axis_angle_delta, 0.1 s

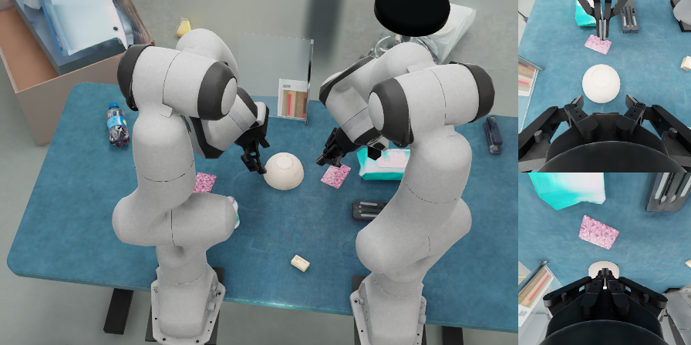R 368 -78 88, 3 50 -87, -100 5 0, 1. L 372 81 75, -2 -47 -88, -100 4 0, 85. Camera -701 26 1492, 58 4 -81, 6 -100 0

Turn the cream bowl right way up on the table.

right position: -0.1 0.1 -0.2; rotation: 0.23 0.82 -0.53 0.2; gripper: 0.0
left position: 0.1 0.0 -0.2; rotation: 0.81 0.41 -0.42 0.1; gripper: 8.5
